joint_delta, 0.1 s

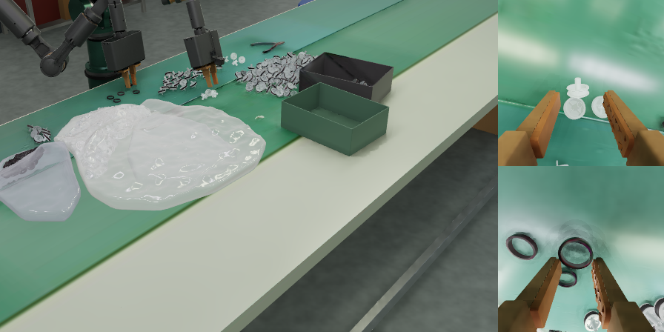R joints 125 -110 46 98 5 -131 39, 368 -173 24, 16 -2 -99, -18 98 -4, 22. L joints -133 -135 117 -43 22 85 -65, 587 -33 42, 35 -6 -93, 26 -95 16, 31. Camera 1802 -1306 826, -55 65 -53, 77 64 0

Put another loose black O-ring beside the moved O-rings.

R500500500500500500500499 L497501499503501499500499
